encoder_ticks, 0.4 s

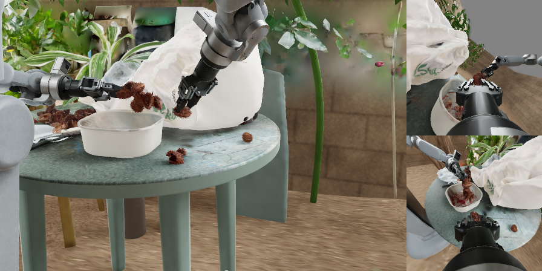R joints -32 -11 -41 109 49 2 -37, 335 -353 129, 35 55 -76, 87 -49 4, 28. L joints 35 -59 37 -80 -70 8 46, 388 -164 152, -2 -100 1, -81 2 58, 29. Camera -605 -702 359, 91 29 -29, 30 -95 0
1689,1921,1579,3287,2602,2066,1628,28,2445,1379,2467,1141,1253,2136,2567,29

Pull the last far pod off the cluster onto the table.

1658,1960,1528,3205,2614,2134,1656,0,2457,1379,2457,1119,1187,2204,2524,0
